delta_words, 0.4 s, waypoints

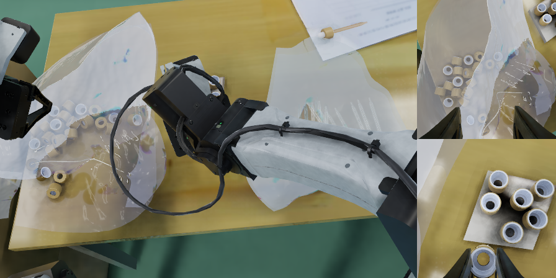R -59 638 302, -23 80 55, 93 0 37, 20. L -267 493 262, 20 87 44, 92 -2 -39, 42. Camera 700, -5 92 38, 100 5 0

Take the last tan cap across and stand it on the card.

R left 4 down 6 away 8 tipaway 1 close 10 L left 3 up 2 away 3 tipleft 1
